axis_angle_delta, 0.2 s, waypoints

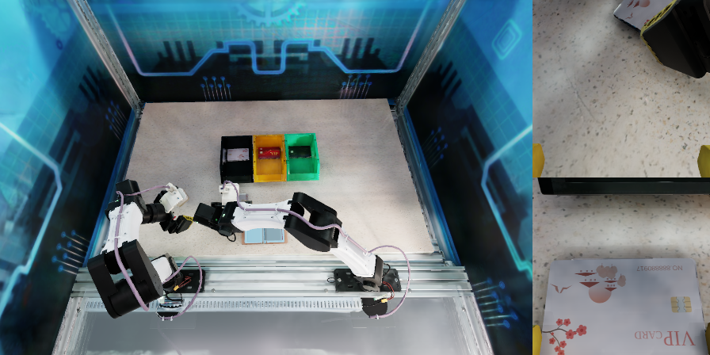R 254 125 26, 70 0 -71, 2 -100 2, 84. L 212 279 82, 40 -57 -72, -82 -58 1, 80. Camera -166 0 942, 50 1 -86, 0 -100 -1

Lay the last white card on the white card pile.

right position: 0.8 0.3 0.1; rotation: 0.31 -0.78 -0.54 1.9; gripper: 8.1
left position: 0.0 0.0 0.0; gripper: 8.0
